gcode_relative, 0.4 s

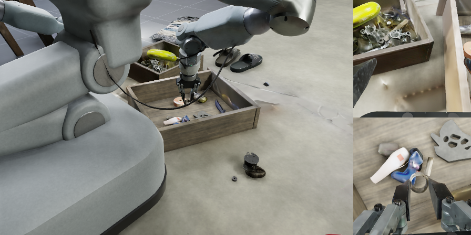R 289 -65 149, 14 16 -98, 74 -67 0, 24. L 302 325 224, 79 -22 -57, -26 -97 1, 101. Camera -429 -732 775, 57 58 -59, 71 -70 0

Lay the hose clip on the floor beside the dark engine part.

T1 G91 G1 X-4.3 Y-39.8 Z0.7 A0.2 B-0.3 C11.9 S0.0
